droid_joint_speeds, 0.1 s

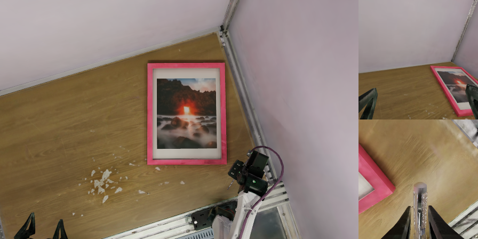R joints -42 72 48 -60 0 8, 158 -447 87, 7 -7 -99, -77 -64 -1, 12. L joints -10 22 34 -13 16 -11, 225 213 327, 89 -45 -2, -44 -88 19, 89. Camera 331 -248 1233, 8 -2 -100, -29 -96 0

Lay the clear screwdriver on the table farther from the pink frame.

[-0.28, 0.40, -0.25, 0.63, 0.01, -0.02, 1.00, 0.00, 0.00, 0.00, 0.00, 0.00, 0.00, 0.00]
